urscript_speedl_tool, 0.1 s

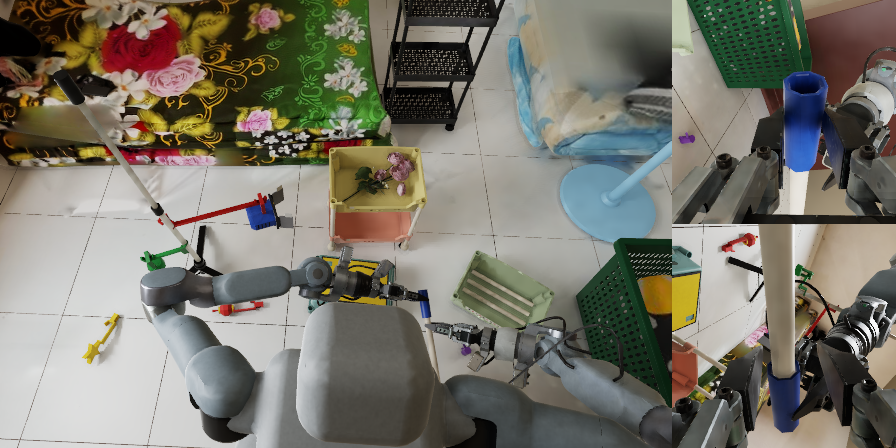R 268 1072 257, -87 37 32, -47 -83 -31, 37. L 252 1061 323, 97 18 -16, 13 -96 -25, 23. Camera 1535, 2 89 45, 100 -2 0

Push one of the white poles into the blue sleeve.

speedl(in_tool([-0.006, 0.012, -0.068, 0.00, 0.01, -0.03]), a=5) # right
rq_move(160) # right
speedl(in_tool([-0.005, 0.006, -0.001, -0.02, -0.05, 0.00]), a=5) # left
rq_move(255) # left
